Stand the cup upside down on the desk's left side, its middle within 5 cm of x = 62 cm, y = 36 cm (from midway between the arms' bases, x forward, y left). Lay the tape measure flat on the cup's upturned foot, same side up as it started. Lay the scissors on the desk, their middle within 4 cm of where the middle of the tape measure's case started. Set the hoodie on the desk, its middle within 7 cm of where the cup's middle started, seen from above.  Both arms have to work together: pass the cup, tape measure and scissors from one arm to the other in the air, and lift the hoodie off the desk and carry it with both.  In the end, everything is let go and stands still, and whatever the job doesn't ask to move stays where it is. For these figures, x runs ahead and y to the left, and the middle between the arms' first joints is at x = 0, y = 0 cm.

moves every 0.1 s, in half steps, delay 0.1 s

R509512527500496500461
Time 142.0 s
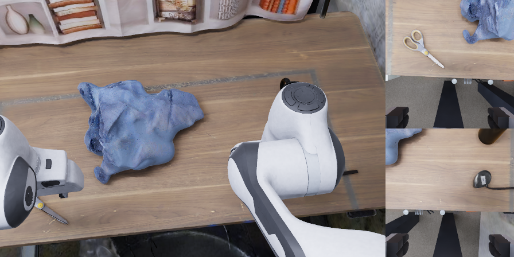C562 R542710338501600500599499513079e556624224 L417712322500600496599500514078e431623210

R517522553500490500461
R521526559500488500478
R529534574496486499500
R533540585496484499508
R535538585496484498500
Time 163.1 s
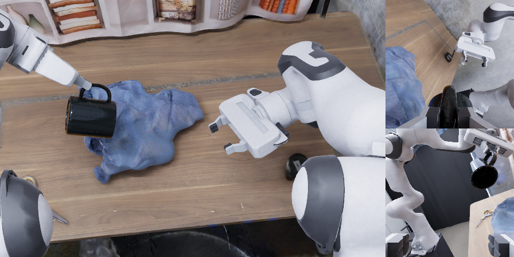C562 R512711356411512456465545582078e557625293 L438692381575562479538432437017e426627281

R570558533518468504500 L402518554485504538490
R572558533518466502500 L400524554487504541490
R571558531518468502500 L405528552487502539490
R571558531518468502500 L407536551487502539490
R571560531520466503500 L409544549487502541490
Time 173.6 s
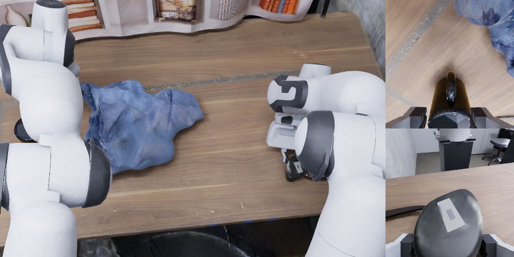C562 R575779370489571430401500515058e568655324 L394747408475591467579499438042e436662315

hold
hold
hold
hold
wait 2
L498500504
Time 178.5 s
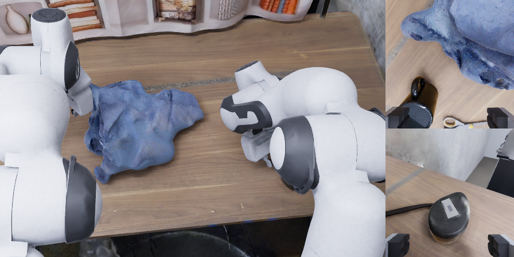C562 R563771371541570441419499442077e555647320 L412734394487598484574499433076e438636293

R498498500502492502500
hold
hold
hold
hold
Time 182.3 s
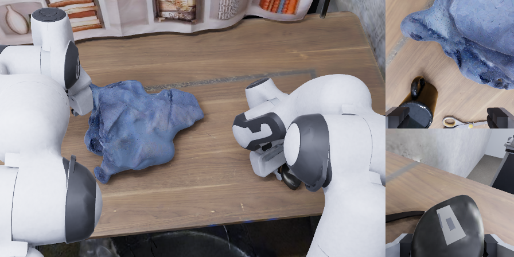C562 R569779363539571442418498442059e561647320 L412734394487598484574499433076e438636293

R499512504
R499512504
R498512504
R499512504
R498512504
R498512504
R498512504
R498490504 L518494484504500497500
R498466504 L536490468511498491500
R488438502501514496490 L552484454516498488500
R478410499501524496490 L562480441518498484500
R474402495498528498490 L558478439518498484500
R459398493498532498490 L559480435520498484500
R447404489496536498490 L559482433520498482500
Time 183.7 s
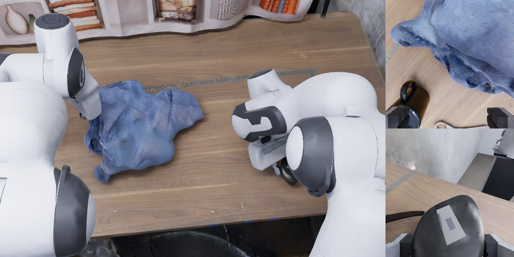C562 R566770364534572440414499450059e561643316 L419732390491599489575499434076e437631287

R441414486496534498490 L557486435520498482500
R429424485496536498490 L559486433520498482500
R421430486496536499490 L561484433520498482500
R421436488494536499490 L559486435518498482500
R415440487494536499490 L559486433518498482500
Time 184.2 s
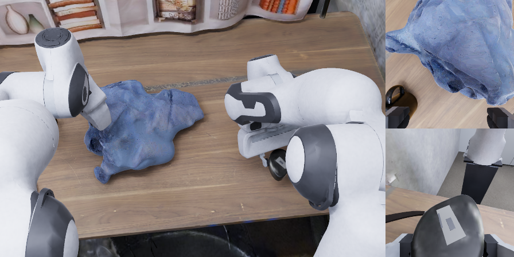C562 R555758363521573435405498468059e559637311 L428729382498600498575500434076e435625276

R410442491494536499490 L561486431520496482500
R412446493496534499490 L559488435520496482500
R408448492496534498490 L559488433521496480500
R402450492494536497490 L559488431519498480500
R404452492494534499490 L557488433519498480500
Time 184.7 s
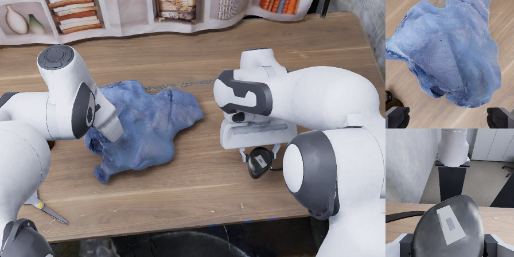C562 R540751361506573432401498489059e556634307 L437726375504600507576501435076e431621266

R403454490494534499490 L557488433519496480500
R401456489494534499490 L559488433519496480500
R405458490494534499490 L557490435518496482500
R403460488494534499490 L559490433518496482500
R401462487496534499490 L559490431518496482500
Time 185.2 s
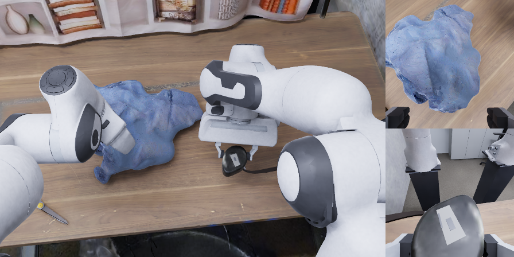C562 R523746360491572431401498510059e554633305 L446724367512598516577501436076e427618257

R405466488498534500490 L557492435518498482500
R401468487498534500490 L557492433519498480500
R399470487500536500490 L557492433519496480500
R403474488500534500490 L553494434516496482500
R401474487500534500490 L555496434516496482500
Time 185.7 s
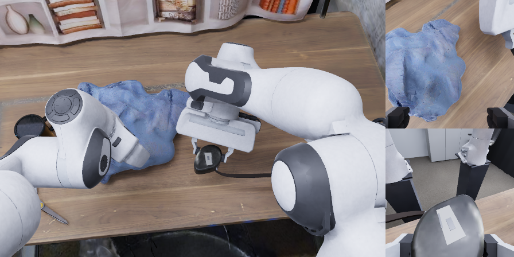C562 R506741358477571434405497530059e551631303 L456722360519595525577502436076e424617249

R403474486500534500490 L553496434516496482500
R407476486500532500490 L550498438516496482500
R431480489500524500490 L537500448512498485500
R441480490498522500490 L530504455512498487500
R446482493498520500490 L525506461509496489500
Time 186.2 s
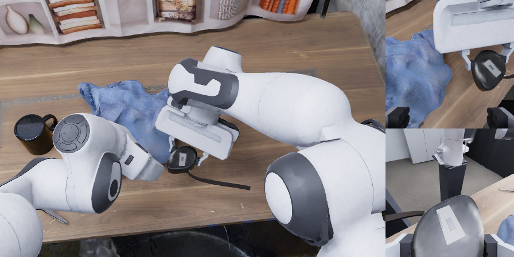C562 R491739357466571439411497546059e548630301 L464721353525591532578501437076e421617244

R448482493500520502490 L525510465509496489500
R452484494500516502490 L522510467509498489500
R457484492500514500490 L520510468509498491500
R461482493500512500490 L514510472507498491500
R463482493500512500490 L510510473507498493500
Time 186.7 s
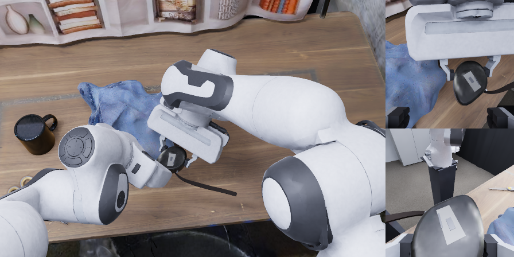C562 R485739356461571442416497554059e547629300 L469721351528589536578501438076e421617243

R465482493500512502490 L507510475507498493500
R465484493498512502490 L505510474507498493500
R469484494498510502490 L505510476505498493500
R474486495500508502490 L501510478505498495500
R478486497 L497508479504500497500
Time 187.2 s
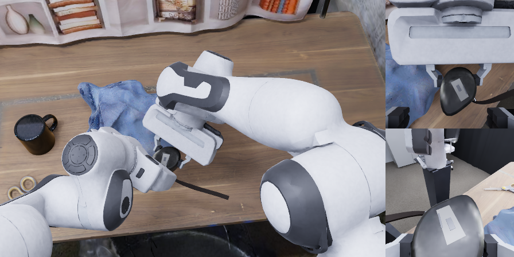C562 R481738356458571444418497558059e546629299 L472722350529588538579500438076e421617244

R482486496 L494508481
R484484496 L494508481
R484484496 L494508481
R484484496 L494508481
R484486496 L494508481
R482486496 L494506483
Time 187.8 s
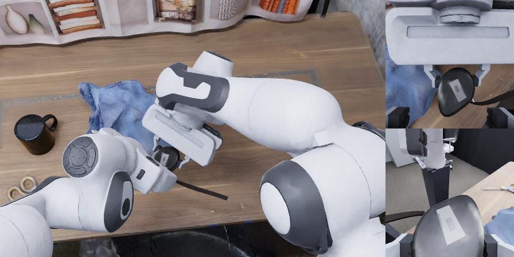C562 R481738356457571444419497558059e546628299 L472722349530587538579500438076e421617244

R486488496 L494502487
R488490496 L495498493
R490490499 L496496498
R490492499 L498496500
R492492499
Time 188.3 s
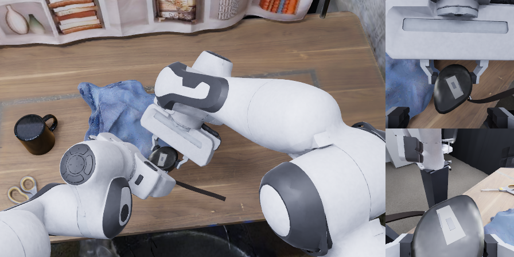C562 R480737355457571445419497559059e546628298 L471723347530587539579500439076e420617243

R494494499
R494494499
R496496499
R496496499
R496496499
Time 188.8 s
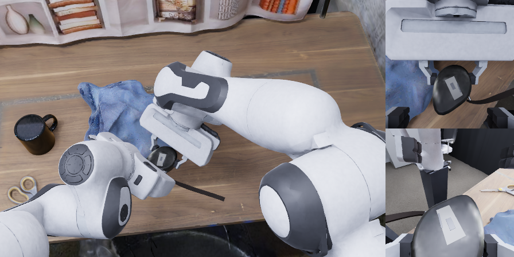C562 R479737355456571445420497559059e545628298 L471723347531587539579500438076e419617243

R498496500
R498496500
hold
hold
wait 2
L507516505498498500500
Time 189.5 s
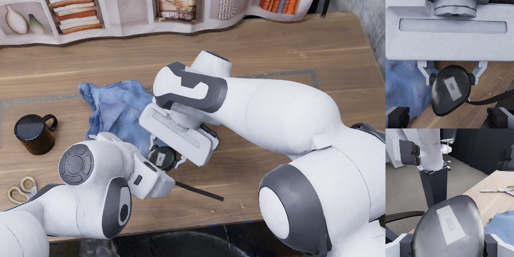C562 R479737355456571445420497560059e545628298 L471723347531587539579500438076e419617243

L513530510498496500500
L518544516496494501500
L518552520496494503500
L515544524497496506500
L514536530
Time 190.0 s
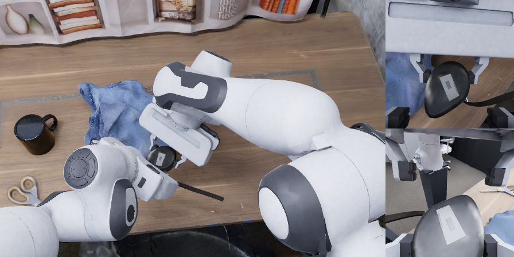C562 R479736355456571445420497560059e545628297 L473728347531587539580498440076e421617248

L514528532
L514524532
L512522530
L513520528
L513518528
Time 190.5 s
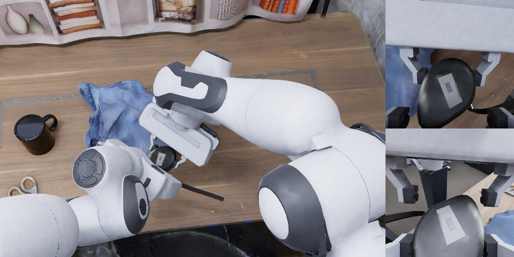C562 R479736355456571445420497560059e545628297 L474733349531587538581498441076e426618254

L513516528
L513512526
L511506526
L509500523
L507498521
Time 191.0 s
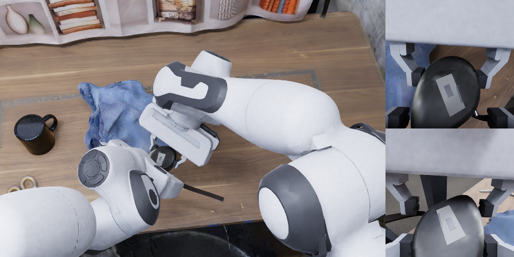C562 R479736355456571445420497560059e545628297 L475736350530587538581498441076e430618258

L506496519
L506498517500500502460
L506498517500500502460
L506498517500500502460
L508498515500500502460
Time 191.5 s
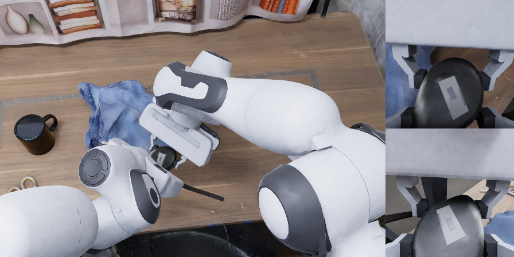C562 R479736355456571445420497560059e545628297 L475736350530587538581499441056e431618258

L508498515500500502460
L508498515500500502460
L508498515
L508498515
L508498515
L508498515
L506498513
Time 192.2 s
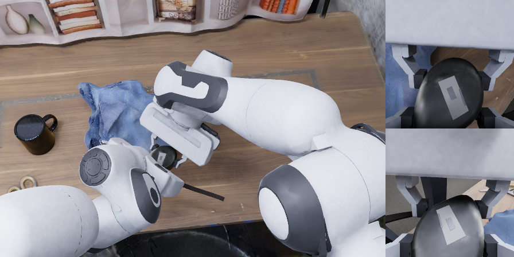C562 R479736356456571445420496560059e545628297 L475736351529587538581499441056e431618258

R495502495 L505500511
R493502495 L503500508
R493502493 L501498508
R491502493 L501498508
R491502493498498498520 L501498508
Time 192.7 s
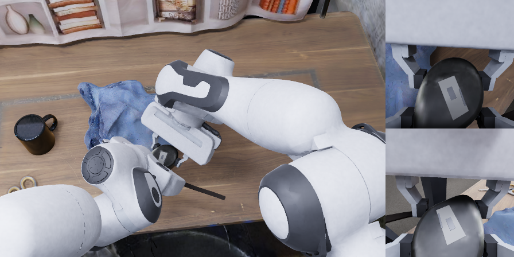C562 R480736356456571446420496560059e545628297 L475736351529588538580499441056e432618258

R491502493498498498520 L501498506
R491502493498498498520 L501498506
R493502495 L499500504
hold
hold
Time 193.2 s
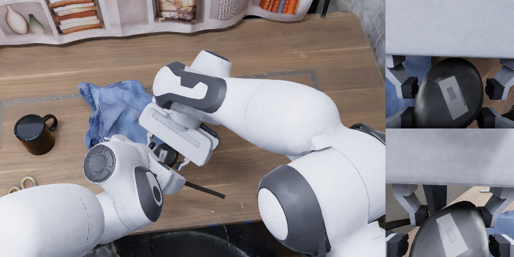C562 R479736355456571445420497560078e545628297 L476736353528588539580501440056e433619258

L501498496
R504502502 L501496496
R504502502 L501496496499498496490
R514484516 L475490489
R526464532 L450482483
R537448545 L423474486499496494490
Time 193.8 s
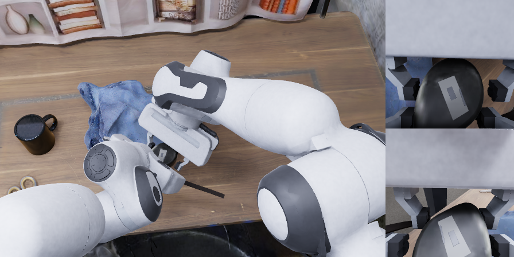C562 R479736355456571445420497560078e545628297 L474736353527588539580502441056e433619258

R544440552 L408464490499494492490
R550442549 L400462493499492492490
R555446545 L393462500499492492490
R548448547 L407458502499494492490
R539452543 L425458503499496492490
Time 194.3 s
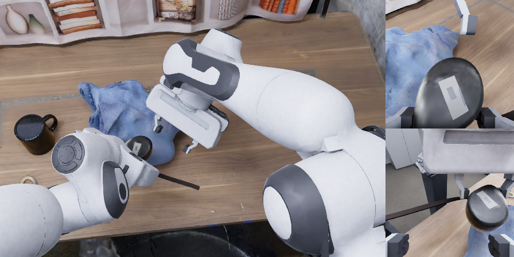C562 R485726363456571445420497560078e547627296 L457732356524588540583502444056e424618254

R526468532 L431460507501496492490
R516482520 L430460513501496492490
R509494511 L433462518501498492490
R507500507 L426464525501500494490
R505502507 L420464528502500496490
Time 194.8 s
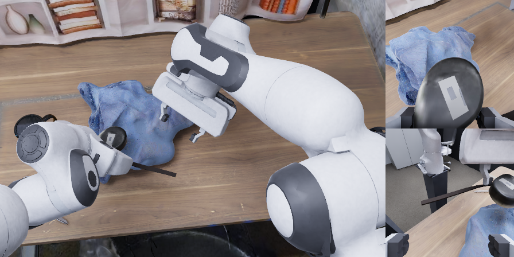C562 R488720367456571445420497560078e548627296 L443727360524588541586500449056e418618250

R505502507 L422468528
R501502506 L420470528502502496490
R499502504 L418474530502502496490
R498504504 L422478530
R498504504 L421484534502500496490
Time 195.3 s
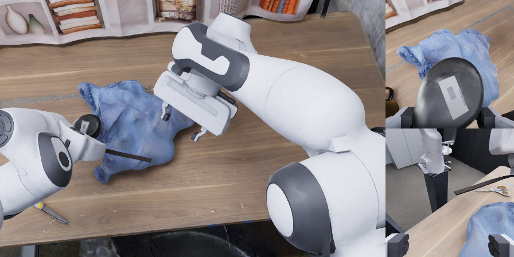C562 R489720367457572445420498560078e548627296 L427723366523588542587501451056e416618250

R498504504 L423488536
R498504504 L429492537502500496490
R498504504 L430498539500500498490
R498504502 L428502543500498498490
L432504544
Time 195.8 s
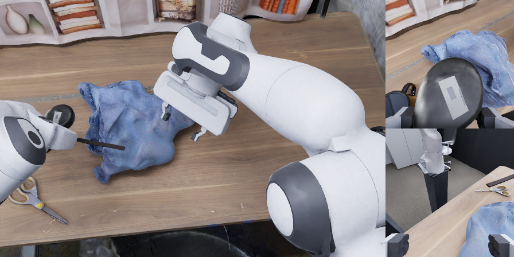C562 R489720368457571445420497560078e548627296 L410721372522587543589500454056e417619254

L430512545502500500490
L428518545502500500490
L428520543
L426532543502498502490
L422542542
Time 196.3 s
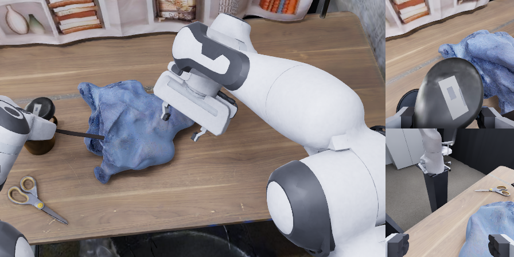C562 R489721368457571445420498560078e548627297 L396724379522587544590499457056e427621266

L424546539502498502490
L433560538502498502490
L441570535502498500490
L449572534
L462572527504500499490
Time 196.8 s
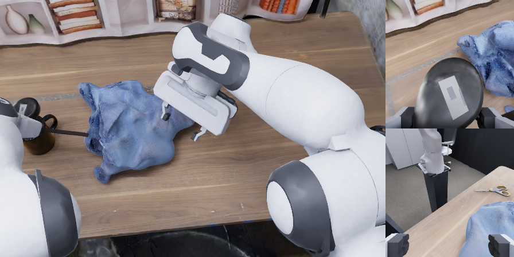C562 R489721368457571445420498560078e548627297 L383734384520587544592500460056e435628282

L473564523
L481552520
L488540519506502499490
L490526517506502499490
L492518515508502497490
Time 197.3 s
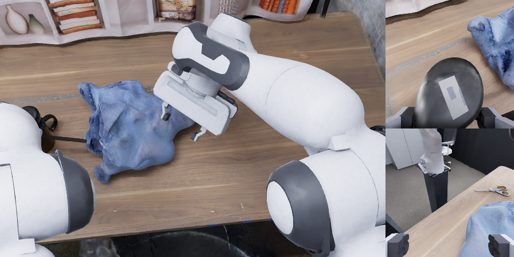C562 R489721368457571445420498560078e548627297 L379747385518588543592500461056e436636294

L494512513508502497490
L495508511508502497490
L495506509508502497490
L497506510508502497490
L497506510508502497490
